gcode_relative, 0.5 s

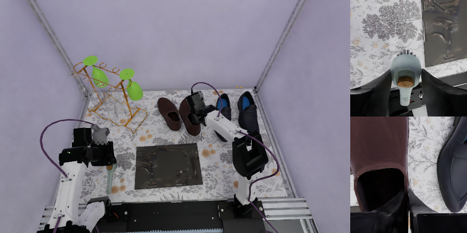R 436 -145 128, 63 -9 -77, 6 -99 16, 3. L 199 284 158, 43 -23 -87, -9 -97 21, 43. Camera -123 -7 973, 56 -1 -83, -2 -100 0

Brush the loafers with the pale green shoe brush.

T1 G91 G1 X8.6 Y-2.8 Z-16.2 A0.0 B-0.3 C-0.9 S0.0
T2 G91 G1 X0.0 Y0.0 Z0.0 A0.0 B0.0 C0.0 S0.0
